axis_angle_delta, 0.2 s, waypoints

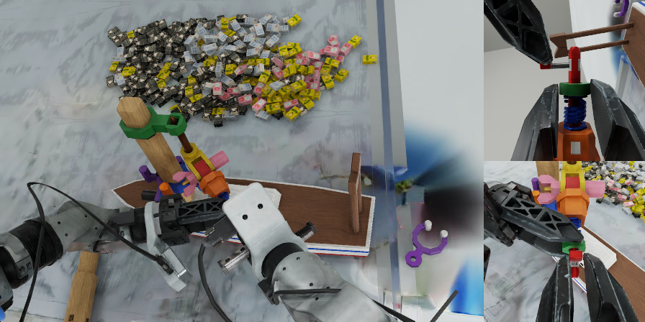R 271 -42 173, 68 60 -42, 67 -75 0, 9. L 294 -18 153, 23 -97 -5, 14 9 -99, 21. Camera 0 -198 717, 53 25 -81, 14 -97 -21

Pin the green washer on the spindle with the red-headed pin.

right position: 0.1 0.1 -1.1; rotation: 0.52 -0.85 0.07 4.9; gripper: 0.0
left position: 0.2 0.2 0.0; rotation: 0.70 -0.49 0.52 1.1; gripper: 0.0
